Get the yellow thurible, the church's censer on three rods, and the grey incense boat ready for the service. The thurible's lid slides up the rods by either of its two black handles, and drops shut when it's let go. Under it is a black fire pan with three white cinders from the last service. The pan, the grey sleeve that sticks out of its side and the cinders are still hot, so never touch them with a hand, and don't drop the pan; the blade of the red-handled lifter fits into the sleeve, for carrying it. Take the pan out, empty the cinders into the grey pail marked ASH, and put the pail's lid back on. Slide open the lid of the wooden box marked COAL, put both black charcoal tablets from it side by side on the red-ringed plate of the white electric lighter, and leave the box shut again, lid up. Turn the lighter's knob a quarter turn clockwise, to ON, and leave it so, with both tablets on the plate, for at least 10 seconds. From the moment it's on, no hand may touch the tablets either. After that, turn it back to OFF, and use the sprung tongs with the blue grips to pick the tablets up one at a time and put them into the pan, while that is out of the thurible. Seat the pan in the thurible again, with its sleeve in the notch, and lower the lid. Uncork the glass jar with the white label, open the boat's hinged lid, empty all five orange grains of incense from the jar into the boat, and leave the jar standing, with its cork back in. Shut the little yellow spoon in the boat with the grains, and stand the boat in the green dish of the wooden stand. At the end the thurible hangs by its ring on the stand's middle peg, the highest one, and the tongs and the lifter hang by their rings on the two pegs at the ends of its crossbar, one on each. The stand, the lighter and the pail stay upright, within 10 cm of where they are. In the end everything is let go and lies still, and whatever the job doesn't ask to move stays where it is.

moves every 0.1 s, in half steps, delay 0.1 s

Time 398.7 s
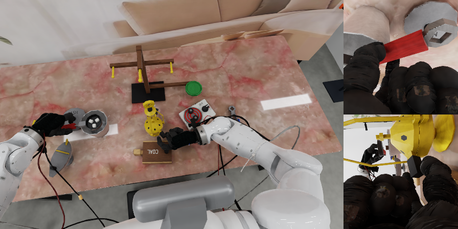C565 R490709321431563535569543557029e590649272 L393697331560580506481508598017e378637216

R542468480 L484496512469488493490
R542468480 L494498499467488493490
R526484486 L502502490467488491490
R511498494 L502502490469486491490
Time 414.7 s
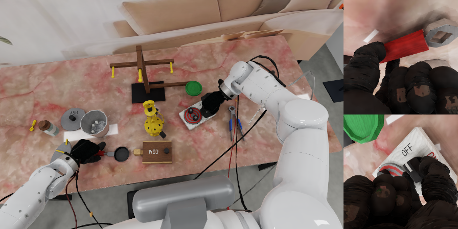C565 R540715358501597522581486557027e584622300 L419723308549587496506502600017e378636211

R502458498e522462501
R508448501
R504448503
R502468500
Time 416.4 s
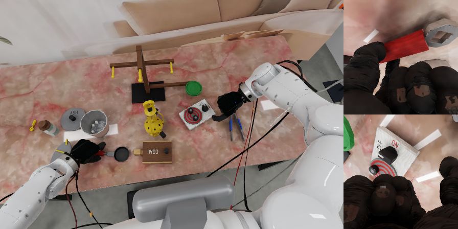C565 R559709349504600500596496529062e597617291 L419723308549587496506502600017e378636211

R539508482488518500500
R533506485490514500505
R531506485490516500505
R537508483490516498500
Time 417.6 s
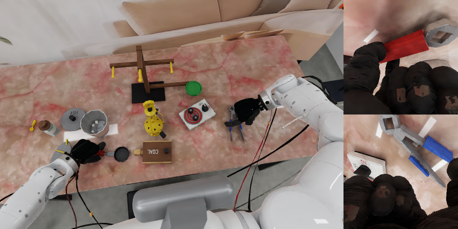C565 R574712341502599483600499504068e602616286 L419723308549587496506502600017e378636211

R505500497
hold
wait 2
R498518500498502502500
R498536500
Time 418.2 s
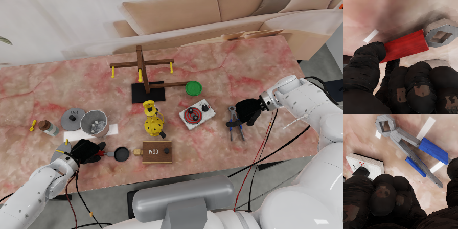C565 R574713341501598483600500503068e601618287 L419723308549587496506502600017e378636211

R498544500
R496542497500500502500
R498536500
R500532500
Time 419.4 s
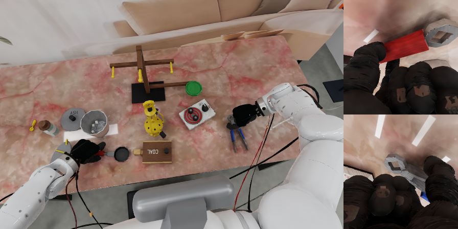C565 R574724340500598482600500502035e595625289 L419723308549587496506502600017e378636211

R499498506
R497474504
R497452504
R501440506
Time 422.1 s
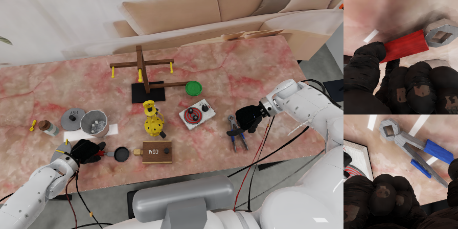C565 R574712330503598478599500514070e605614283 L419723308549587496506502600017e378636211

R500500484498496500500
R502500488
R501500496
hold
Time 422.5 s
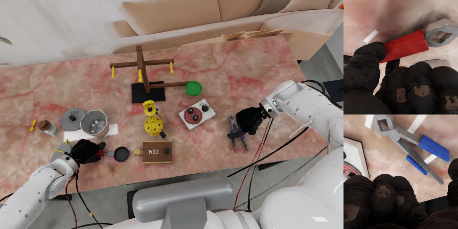C565 R574712329504597478599499515070e605614283 L419723308549587496506502600017e378636211

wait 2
R501520496
R501534496
R501530494
R501526496
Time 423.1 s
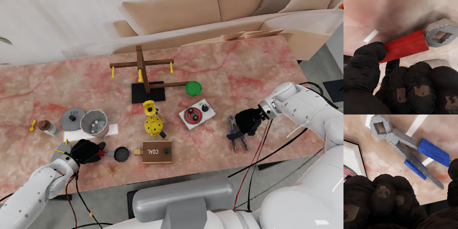C565 R574716329504597478599499515070e604616284 L419723308549587496506502600017e378636211

R501524496
R501524494
R501518496
R500516498
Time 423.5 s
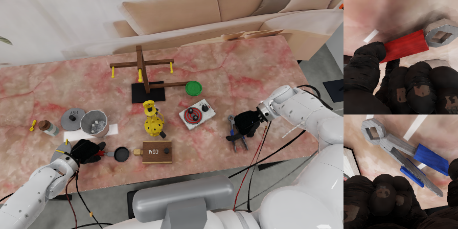C565 R574720328504597478599499515070e602619285 L419723308549587496506502600017e378636211

R500516498
R500518498
R499516496
R499510496
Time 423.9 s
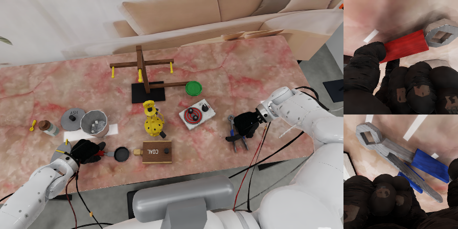C565 R574723328504597478599499515070e601621286 L419723308549587496506502600017e378636211

R500504498
R500502500500500502466
R498502500500498502466
R500502498500500500488
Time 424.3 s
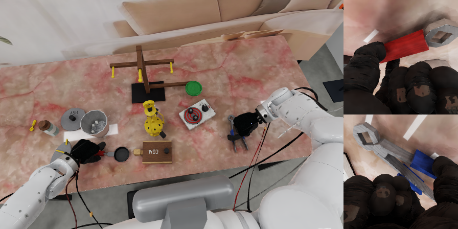C565 R574723328503597478599500516036e600621286 L419723308549587496506502600017e378636211

R500502498
hold
hold
hold
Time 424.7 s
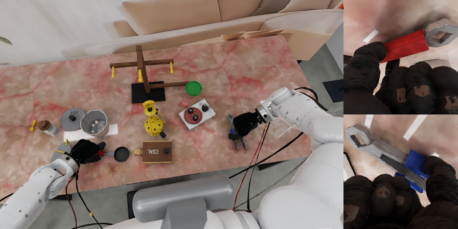C565 R574723328504597477599500515036e601620286 L419723308549587496506502600017e378636211

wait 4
R500486498
R500472498
R499458504
R501456506
R501458506
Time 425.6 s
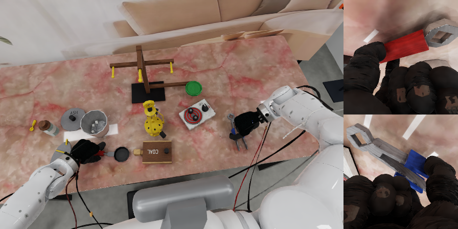C565 R574717328504597477599500515036e604617284 L419723308549587496506502600017e378636211

R499460506
R499474506
R499488506
R499496504
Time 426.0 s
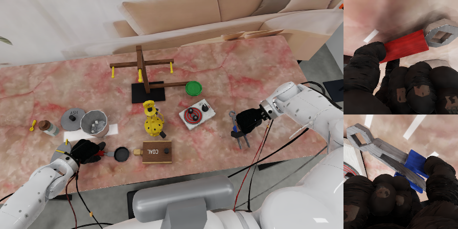C565 R574713328504597477599500515036e606614282 L419723308549587496506502600017e378636211

R499496504
R499496504
R499498504
R499498504
R499496504
R499496504
R499498504
R499498504
R499496504
R498496502
R498496502
R499498504
R501498504
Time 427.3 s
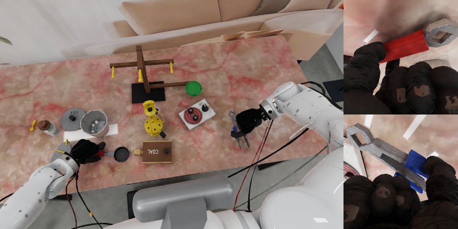C565 R574713328504597477599500515036e606614282 L419723308549587496506502600017e378636211

R499496504
R497496504
R499498504
R499498504
R499496504
R497496504
R497496504
R500496502
R499498504
R477490517512498504500
R455482529521496505500
R440472535525496508500
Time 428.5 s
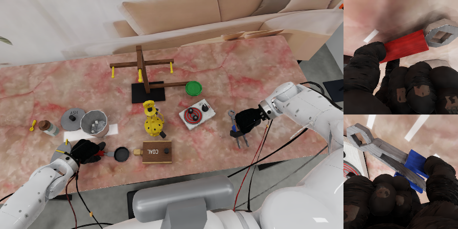C565 R570712330503599484599499516036e607613281 L419723308549587496506502600017e378636211

R437470539527496508500
R446474534523496508500
R446474534523494508500
R442474537527494508500
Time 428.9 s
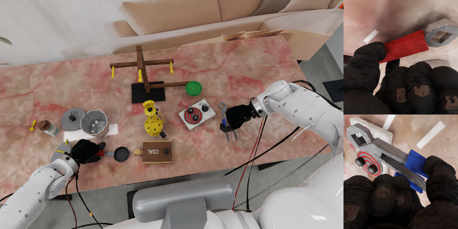C565 R559708337499600502598501519036e608612280 L419723308549587496506502600017e378636211

R444476532523496508500
R447476530523496508500
R442474535525496508500
R446476532521496507500
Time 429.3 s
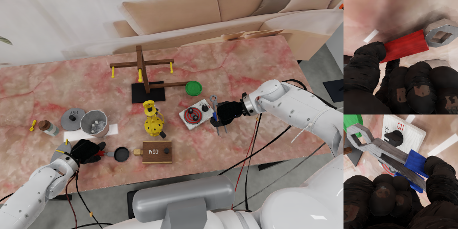C565 R548704344494598519598502522036e608612280 L419723308549587496506502600017e378636211

R444478532523494508500
R440476535527494508500
R443478528523496508500
R447480526519496507500
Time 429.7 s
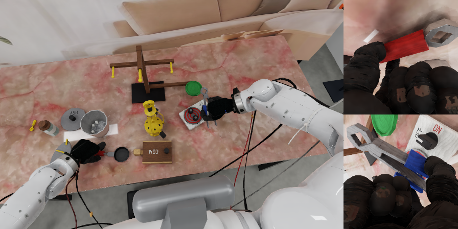C565 R536700351488592537597502525036e607612281 L419723308549587496506502600017e378636211

R454482525519494505500
R458482524517496505500
R465484519514498504500
R476490512510498504500
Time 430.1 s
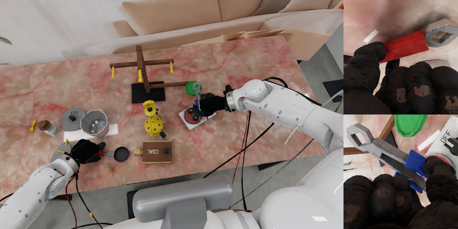C565 R530697355486588546596502527036e606613283 L419723308549587496506502600017e378636211

R480490511508498503500
R482492511508498503500
R482490511508498503500
R484492510506498501500
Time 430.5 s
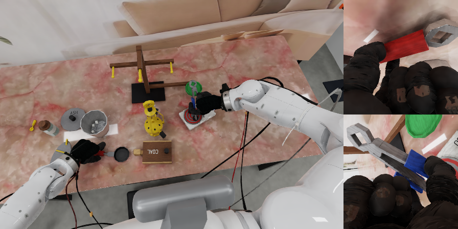C565 R526696356484585550596502528036e605614284 L419723308549587496506502600017e378636211

R484490510506498501500
R482490509508498503500
R484490512508498503500
R491494507
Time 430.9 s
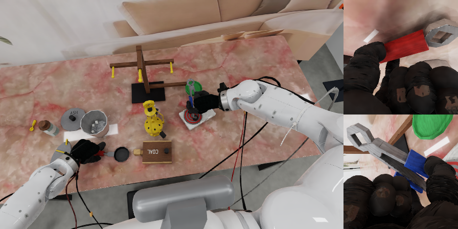C565 R524696358482583553596502529036e604614284 L419723308549587496506502600017e378636211

R495494505
R497496504
R497496504
R497496504
R497494504
R499494504
R500496502
R500496502
R500496502
R500496502
R500496502
R499496504
hold
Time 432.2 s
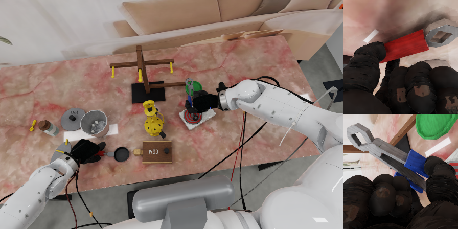C565 R523695358482583553596502530036e604615285 L419723308549587496506502600017e378636211

hold
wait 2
R498514498
R499526496498500500500
R499530492
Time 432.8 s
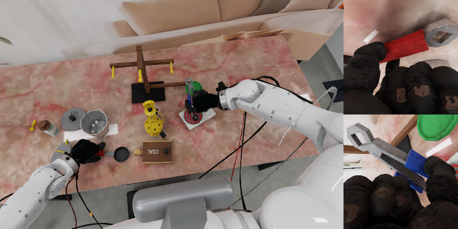C565 R523697358482582554596502530036e603615285 L419723308549587496506502600017e378636211

R501526492
R501524494
R503524496
R501516496
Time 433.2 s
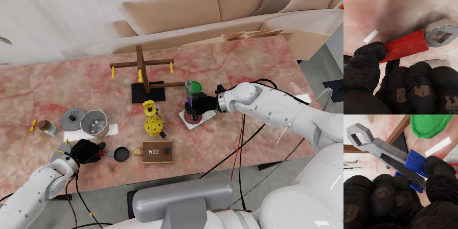C565 R523700358482583553595502530036e602617286 L419723308549587496506502600017e378636211

R501510496
R501508494500502498494
R503510492500502498494
R504510488498500500487
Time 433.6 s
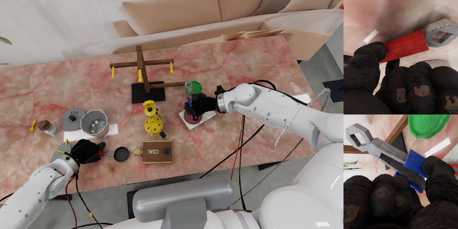C565 R523701358482582554596501529032e602617286 L419723308549587496506502600017e378636211

R503508492498500500489
R503508492498500500491
R503508494498500498491
R503490494498500498491
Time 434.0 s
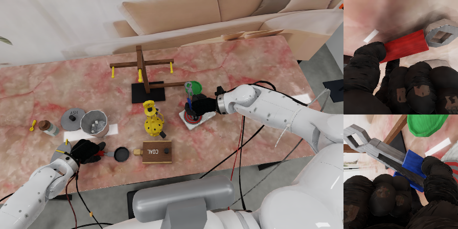C565 R523701357482582554596502529031e603617285 L419723308549587496506502600017e378636211

R503470494
R502456498
R502452500
R500472500
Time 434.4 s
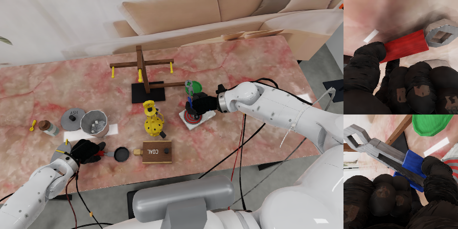C565 R523695356483583553596501529031e604614284 L419723308549587496506502600017e378636211

R500490502
hold
hold
R490502476
R477504454500498500490
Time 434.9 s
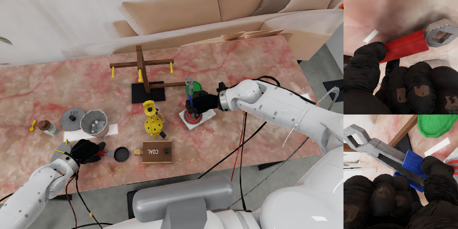C565 R522693356483582554596501528031e606613283 L419723308549587496506502600017e378636211

R468508434
R469510428
R470508433496498501490
R470508433496496501490
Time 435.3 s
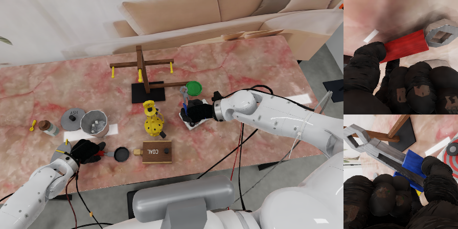C565 R515694342482583553595502530031e608613280 L419723308549587496506502600016e378636211

R468508432
R470508435
R468508434498496500490
R464508434
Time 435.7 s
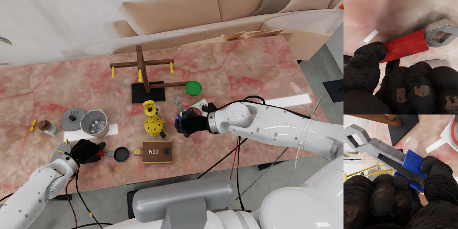C565 R509694332481582553595501531031e609613278 L419723308549587496506502600016e378636211

R465508438
R459508439498496500490
R453508440
R452508442
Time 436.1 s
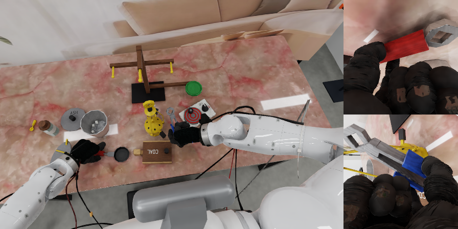C565 R500695320481582553595501532031e607616279 L419723308549587496506502600016e378636211

R450508446498494502490
R444508447498494500490
R445508451e478536513
R440506454498494502490e474540514
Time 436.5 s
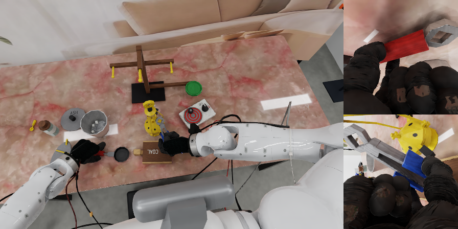C565 R491696312480583553594500535031e603620282 L419723308549587496506502600016e378636211

R435506460
R439506464
R436506468498496502490
R431506473498494500490
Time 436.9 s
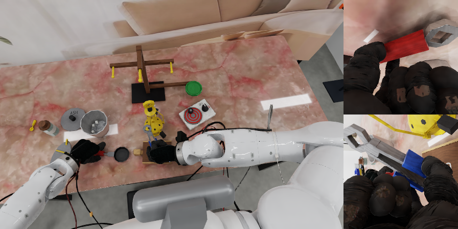C565 R477698305478583551593501537031e595628287 L419723308549587496506502600016e378636211

R435504478
R431504487500496502490
R428506497
R433506502500496500490
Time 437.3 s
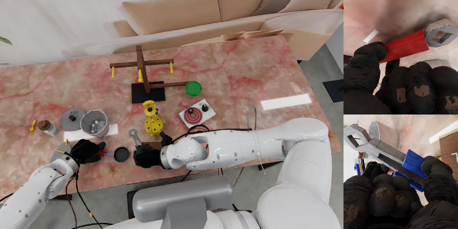C565 R465699304477583551592502539031e586634292 L419723308549587496506502600016e378636211

R434504510
R432504520500496502490
R435502524
R437504527
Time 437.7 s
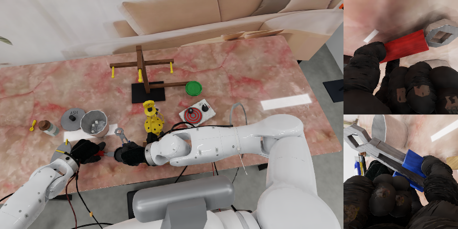C565 R452700307475583550591502541031e574637296 L419723308549587496506502600016e378636211

R435504528500496500490
R441502527
R454510523
R461522518
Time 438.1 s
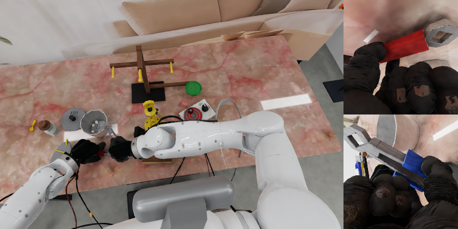C565 R441701313475583550590502543031e564639299 L419723308549587496506502600016e378636211

R476532508
R492536501
R501536494
R501532494
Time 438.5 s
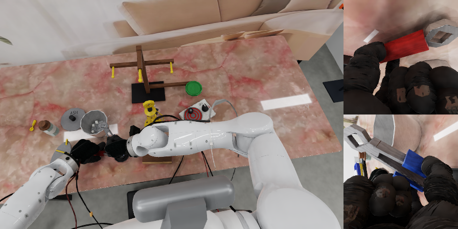C565 R438707314474583550591502542031e559641299 L419723308549587496506502600016e378636211

R501518494
R501510494
R500502498500498500514
hold
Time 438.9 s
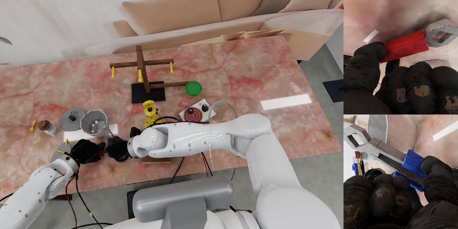C565 R438709314474583550590503543037e558642298 L419723308549587496506502600016e378636211

R500500500500500498496
R500500502500500498491
R500480500e506500499
R500462500e512496502
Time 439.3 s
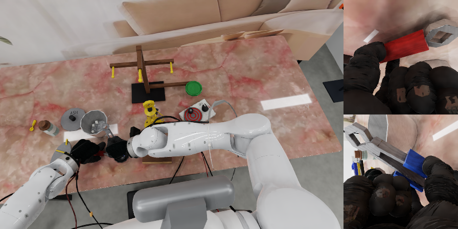C565 R438708314475583550590501543033e558641299 L419723308549587496506502600016e378636211

R498448500
R500444500
R500464502
R500488502
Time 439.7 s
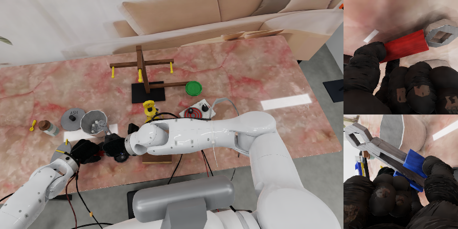C565 R438698314474583550590502543033e560640299 L419723308549587496506502600016e378636211

hold
hold
R527496494500502500500
R552490488500504498500
R567488484499506496505
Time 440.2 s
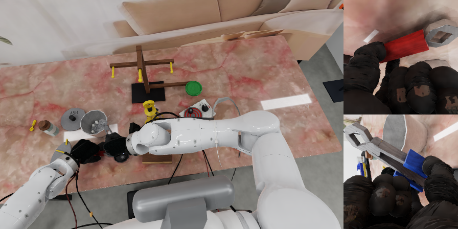C565 R443697314476583551591501542033e565638299 L419723308549587496506502600016e378636211

R570484482498506498505
R569484484498506498500
R571486487498506498500
R573484489498506498500
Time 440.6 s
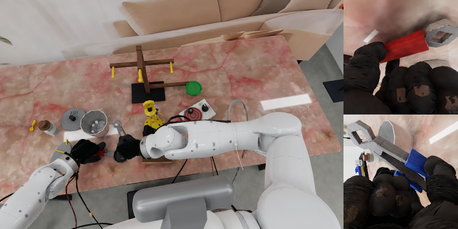C565 R458693310480584551593500537036e580635295 L419723308549587496506502600016e378636211

R573484489500508498500
R574486493500508498500
R574488495498508498500
R575490498499510496500
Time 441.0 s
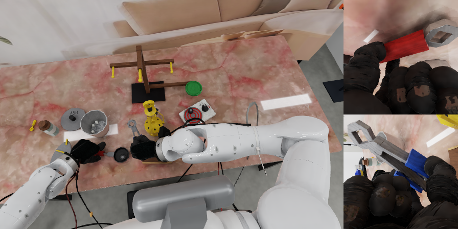C565 R471690310483584552595498533036e590631291 L419723308549587496506502600016e378636211

R545494497498506498500
R544496501498506498500
R560494503498508498500
R574492507500510498500
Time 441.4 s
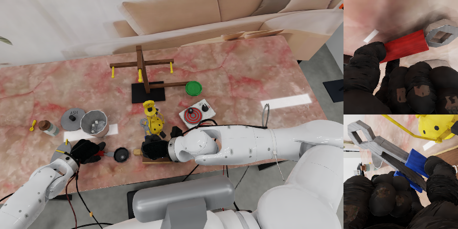C565 R482689310488585552596497528036e599626285 L419723308549587496506502600016e378636211

R574494516500512498500
R574498522498514498500
R571498523498514498500
R566498532500514500500
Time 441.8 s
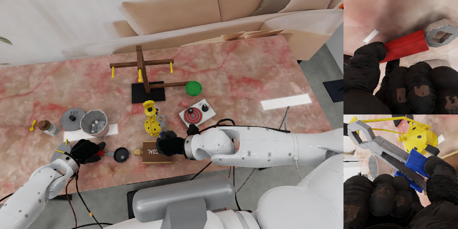C565 R496688314493585552598496519036e608619277 L419723308549587496506502600016e378636211

R563500540500514500500
R564502546500516498500
R556504553502516500500
R550506558502516500500
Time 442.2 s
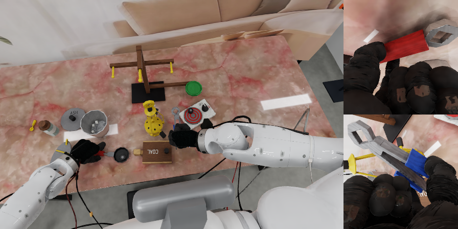C565 R509688324499585553600497507036e612614271 L419723308549587496506502600016e378636211

R549508560500516500500
R541506563502514502500
R536508566502514500500
R532508568502514500500
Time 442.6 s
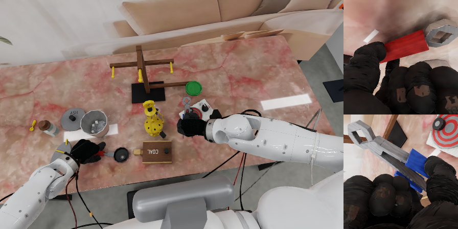C565 R517690335504585553600497498036e613614271 L419723308549587496506502600016e378636211

R524508568502514502500e491520509
R519510572502514502500e488524512
R518516568500512502500
R514514565500512502500
